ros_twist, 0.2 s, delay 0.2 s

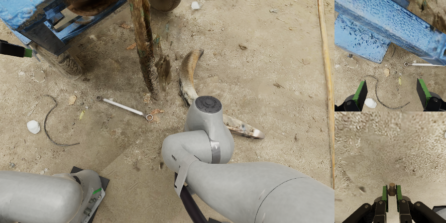R 266 -58 74, -26 -2 -96, 0 -100 3, 17. L 348 521 391, 48 0 -88, 2 -100 1, 88. Camera 164 -6 838, 31 10 -95, 33 -95 0

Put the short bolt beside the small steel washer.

right_twist: {linear: {x: 0.038, y: -0.096, z: -0.009}, angular: {x: 0.02, y: -0.01, z: -0.41}}
right_gripper: {position: 0.000}
left_twist: {linear: {x: 0.000, y: 0.000, z: 0.000}, angular: {x: 0.00, y: 0.00, z: 0.00}}
left_gripper: {position: 0.088}
